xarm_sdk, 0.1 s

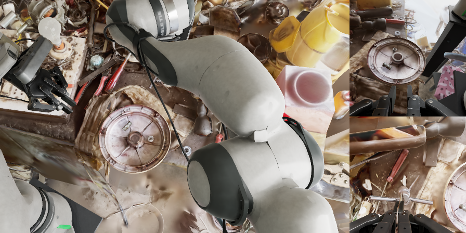R 515 251 113, -8 -6 -99, -97 -23 9, 3. L 266 372 157, 3 -71 -71, -96 -22 18, 22. Camera 46 -60 1013, 35 19 -92, 48 -88 0
right.set_servo_cartesian([515.5, 251.2, 113.1, 174.6, -2.4, -76.5])
right.set_gripper_position(33)
left.set_servo_cartesian([265.9, 372.0, 157.0, 165.4, -43.1, -66.9])
left.set_gripper_position(211)

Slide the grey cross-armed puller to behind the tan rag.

right.set_servo_cartesian([508.9, 258.9, 112.2, 173.2, -1.3, -75.6])
right.set_gripper_position(0)
left.set_servo_cartesian([265.7, 372.1, 156.8, 165.3, -43.1, -66.8])
left.set_gripper_position(210)
